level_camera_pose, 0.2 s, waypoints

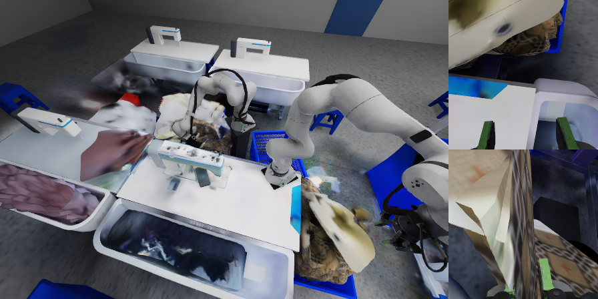R -229 1282 932, 68 63 -38, -14 -40 -91, 22. L 582 666 112, 0 100 0, -9 0 -100, 55. Camera 1078, 0 80 60, 100 0 0
R443820483568563462486460409022 L646667278500600500491500400055

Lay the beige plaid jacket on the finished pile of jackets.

R443814483567565463487461409000
